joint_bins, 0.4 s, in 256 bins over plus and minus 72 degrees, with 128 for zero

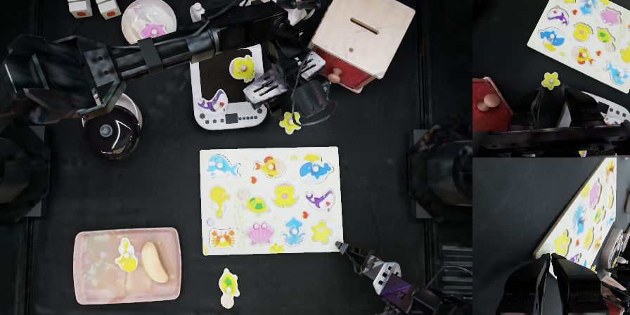R joints 66 12 50 -62 56 60, -152 -228 24, 39 63 -67, 36 57 74, 0. L joints 23 56 -45 -35 77 92, 126 -118 47, -49 -28 -83, -50 87 0, 33. Camera -12 3 677, 7 -2 -100, 1 -100 2

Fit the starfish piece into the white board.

128 128 128 128 128 128 0 127 130 128 128 126 128 157
